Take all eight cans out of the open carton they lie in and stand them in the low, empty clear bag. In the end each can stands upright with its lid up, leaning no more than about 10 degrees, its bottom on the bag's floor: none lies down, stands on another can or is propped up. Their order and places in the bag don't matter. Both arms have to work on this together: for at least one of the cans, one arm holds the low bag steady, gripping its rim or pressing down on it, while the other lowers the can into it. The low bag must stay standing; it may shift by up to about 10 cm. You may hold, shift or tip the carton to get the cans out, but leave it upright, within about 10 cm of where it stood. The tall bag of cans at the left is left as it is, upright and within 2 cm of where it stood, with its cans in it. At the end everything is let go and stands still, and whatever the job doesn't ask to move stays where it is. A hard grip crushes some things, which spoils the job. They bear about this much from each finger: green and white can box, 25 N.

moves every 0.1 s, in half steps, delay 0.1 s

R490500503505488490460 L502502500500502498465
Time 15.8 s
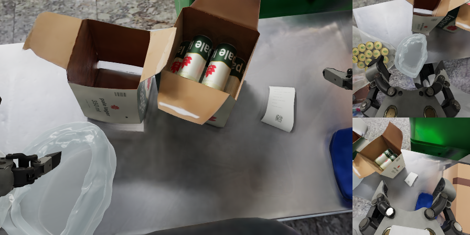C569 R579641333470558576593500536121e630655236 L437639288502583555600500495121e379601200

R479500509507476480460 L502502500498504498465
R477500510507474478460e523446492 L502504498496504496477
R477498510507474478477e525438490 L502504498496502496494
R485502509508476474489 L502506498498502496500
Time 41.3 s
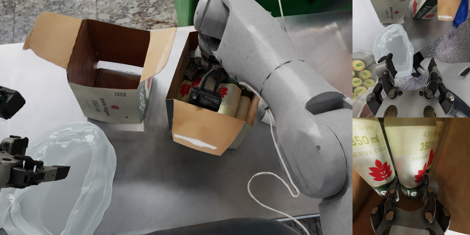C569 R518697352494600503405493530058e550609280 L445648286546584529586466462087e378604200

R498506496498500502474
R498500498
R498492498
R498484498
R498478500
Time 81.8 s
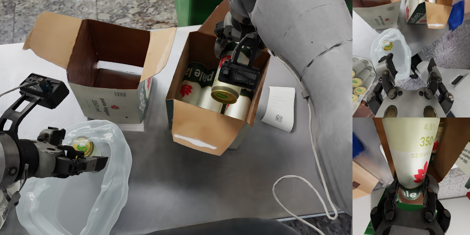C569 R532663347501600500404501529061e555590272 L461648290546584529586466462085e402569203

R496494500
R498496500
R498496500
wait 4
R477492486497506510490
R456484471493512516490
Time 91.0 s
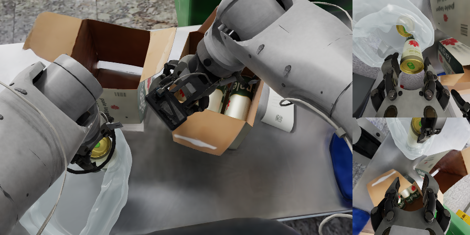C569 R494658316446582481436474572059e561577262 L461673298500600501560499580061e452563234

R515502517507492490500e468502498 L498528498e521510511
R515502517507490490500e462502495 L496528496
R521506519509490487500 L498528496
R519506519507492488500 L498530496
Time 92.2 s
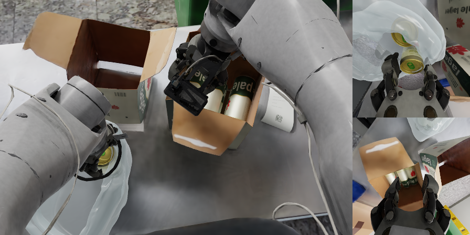C569 R506660328469594486418481555059e551581264 L460688299499600501558500581061e453568243

R517506517505492490500 L500530496
R519506517505492488500 L498528496e487514517
R517506519507490488500 L498522498e483510515
R515506519507490490500 L502518496
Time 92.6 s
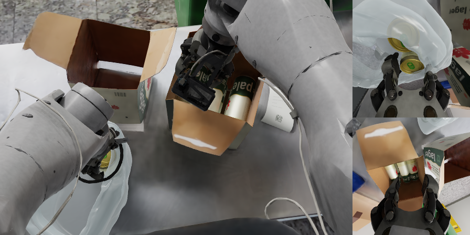C569 R510660331477596488414485549059e549583266 L460694298499600501558500581061e453571245

R517506517507492490500 L500512496
R519506517507492488500 L500508498
R517504517507490488500 L500504498500500498514
R517504519507490490500e505510510 L500502498500500498508
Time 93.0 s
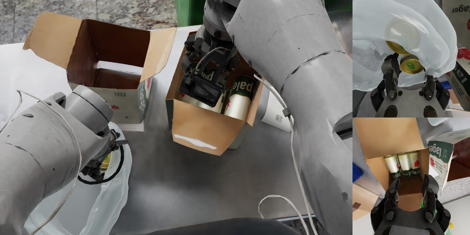C569 R514661336485599492409490541059e548586267 L461696298500600501558499581062e452571246

R517506519507492490500e507510511 L498490498498500500505
R515504517505492492500 L498480496
R517504517507490490500 L500474500
R515506517507492490500 L502476500
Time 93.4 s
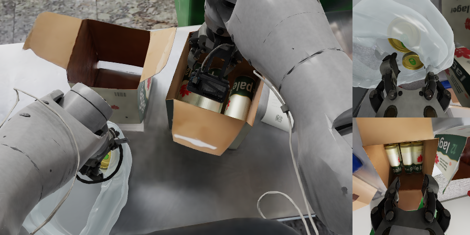C569 R518662339492600495407494536059e548587268 L460693298499600500558500581069e451571246

R509504511505496492500 L502486500
R509504511504494494500 L500486498
R511502513505492492500 L500484498
R511502513505494492500 L500484498
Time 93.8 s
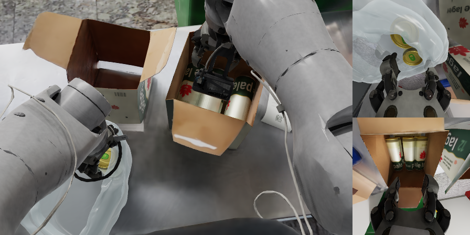C569 R521663342498600499405498531059e547588269 L460689298499600500558500581069e451569243

R504502506e510504507 L502486498
Re514502507 L500486498
R496500500 L500486498
L500488498
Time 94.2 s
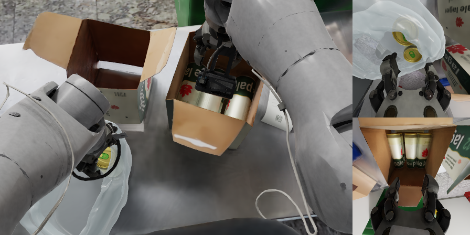C569 R521663343499600500404499529059e548589270 L460686298499600500558500581069e451567242

L502490498500500500518
L502490498500500500518
L502492498500500498511
L500492496
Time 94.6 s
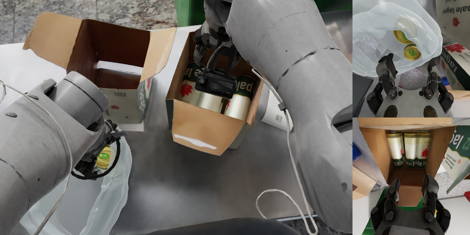C569 R521663343499600500404500529059e548589270 L460684299499600501558499581085e451566240

L500492496e513496493
L500494498e516498495
L498494498
L500492500
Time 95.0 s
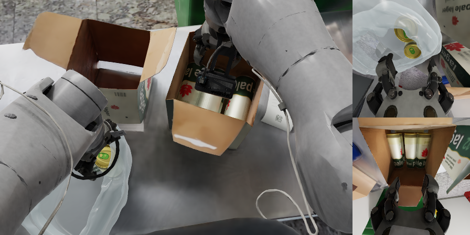C569 R521663343500600500404500529059e548589270 L460682298500600501559499581085e452566239

L500492498
L498492498
L500490498
L500492498
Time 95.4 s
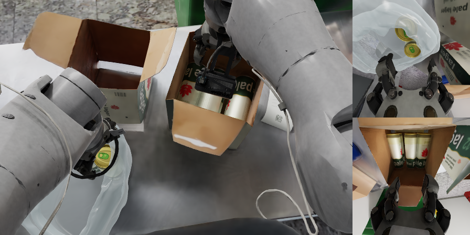C569 R521663343500600500404500529059e548589270 L460680298500600501558499581085e452565238

hold
hold
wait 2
L498498500e498500500
L496492506502506498500e490496495
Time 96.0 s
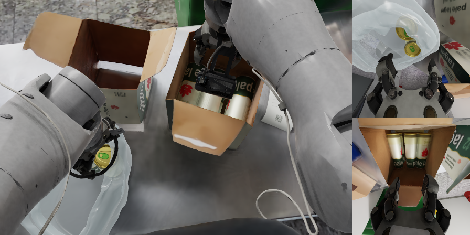C569 R521663343500600500404500529059e548589270 L460680298500600501559499581085e452565237

L489482511508510497500e477490488
L485474517514514495500e463486477
L483466515517520491500e454484471
L485460515517526489500e446484466
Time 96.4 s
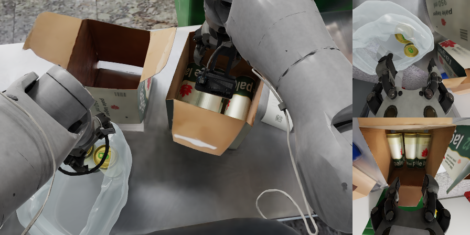C569 R521663343500600500404500529059e548589270 L458675301503600508566492575085e446563234

L485454511519530489500e441484460
L487452507521534489500e435486453
L492450499523538490500e429492449
L496450494523542488500e426496445
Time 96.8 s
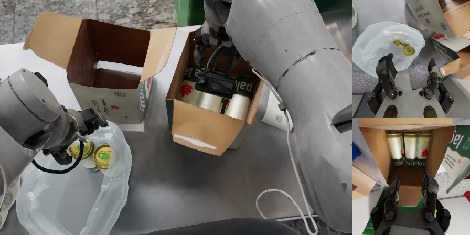C569 R521663343500600500404500529059e548589270 L455666303514597520581477554085e434560226

L503452484523544488500e426502445
L504456478523546490500e428510443
L508458470521546491500e430516445
L508462468521546493500e433520447
